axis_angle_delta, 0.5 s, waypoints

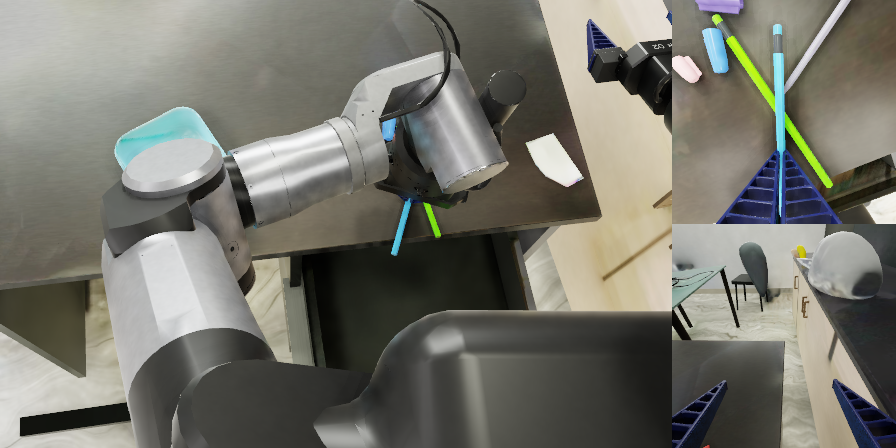R 532 -214 493, 94 15 -30, 16 -99 -2, 103. L 377 38 319, 20 -6 -98, -30 -96 0, 5. Camera 4 199 1160, 37 -7 -93, -2 -100 6

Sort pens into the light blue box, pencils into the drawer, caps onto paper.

left position: -1.4 0.1 2.7; rotation: -0.16 0.97 0.19 0.1; gripper: 0.0
